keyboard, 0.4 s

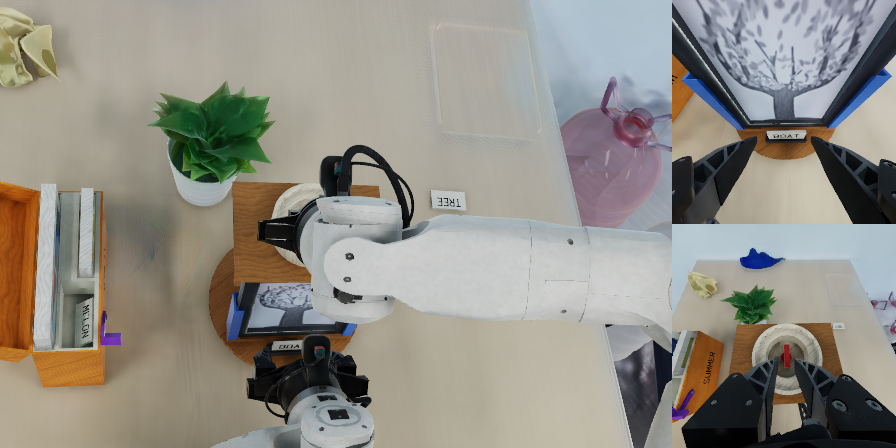R 145 888 466, -1 83 56, 100 -1 4, 19. L 155 1097 386, -6 71 70, 100 1 8, 69. Camera 1170, 17 87 47, 98 -19 0

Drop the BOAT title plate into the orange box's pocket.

L> f4 w4
